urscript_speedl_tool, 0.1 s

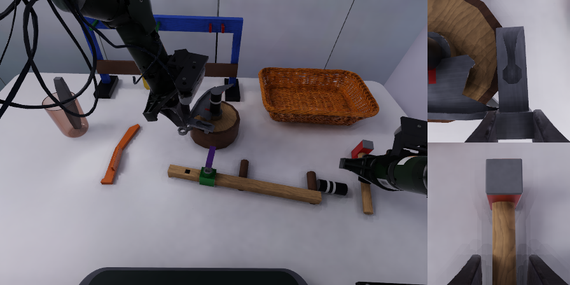R 344 404 280, 15 80 58, 97 -1 -25, 30. L -56 343 369, 33 94 -8, -26 2 -96, 24. Camera 439, 2 76 65, 100 -3 0

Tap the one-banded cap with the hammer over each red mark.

speedl(in_tool([0.002, 0.004, 0.032, 0.00, 0.00, 0.00]), a=5) # right
rq_move(179) # right
speedl(in_tool([0.000, 0.000, 0.000, 0.00, 0.00, 0.00]), a=5) # left
rq_move(255) # left
